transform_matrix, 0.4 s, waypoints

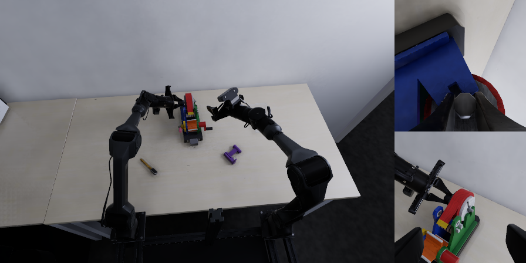R 435 -67 275, 69 58 -43, 65 -76 2, 78. L 575 104 114, 45 -64 -62, 85 10 51, 19. Camera -173 20 1005, 54 0 -84, -2 -100 -1
right matrix: 0.311 0.655 0.689 0.435 0.295 -0.756 0.585 -0.067 0.904 0.022 -0.428 0.275; gripper: 0.078
left matrix: 0.271 0.853 0.446 0.575 0.760 0.095 -0.644 0.104 -0.591 0.513 -0.622 0.114; gripper: 0.019

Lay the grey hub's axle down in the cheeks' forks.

right matrix: 0.310 0.655 0.689 0.435 0.295 -0.756 0.585 -0.067 0.904 0.022 -0.428 0.275; gripper: 0.077
left matrix: 0.266 0.852 0.450 0.576 0.763 0.099 -0.639 0.104 -0.589 0.514 -0.624 0.107; gripper: 0.000
